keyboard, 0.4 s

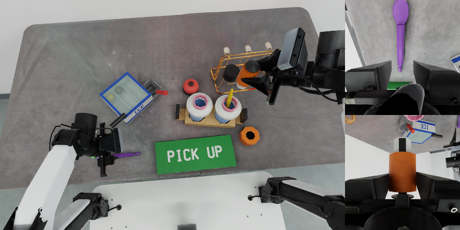R 191 468 289, -79 50 36, -43 -2 -90, 42. L -210 735 130, 30 95 5, -13 -1 99, 36. Camera 796, -1 94 35, 100 1 0

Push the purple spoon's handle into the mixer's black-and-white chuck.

R> x15 L> x1
